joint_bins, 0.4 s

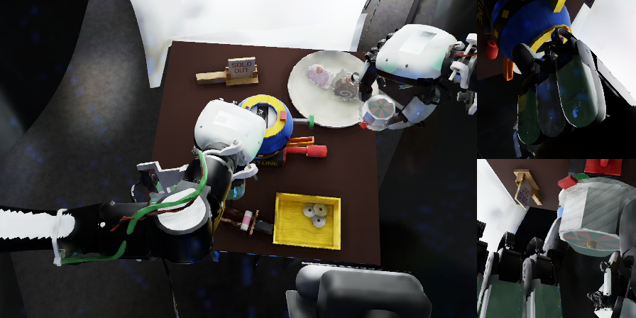R joints 9 -49 74 42 -44 -111, 453 -192 191, -49 52 -70, -74 -67 1, 44, tips 45 106 70, 47 37 75, 21 76 6, 35 74 -10, 48 73 -25. L joints 4 -66 25 69 73 -16, 346 42 163, -4 -39 -92, 99 -13 1, 47, tips 31 -107 74, 31 -33 77, 20 -73 13, 36 -71 1, 49 -73 -16. Camera 131 19 767, 35 3 -94, 7 -100 0

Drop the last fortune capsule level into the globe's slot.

128 128 128 128 128 128 64 128 128 128 128 128 128 128 128 128 128 128 128 128 128 128 180 157 108 176 97 83 145 128 128 128 128 128 128 128 128 128 128 128 128 128 128 128
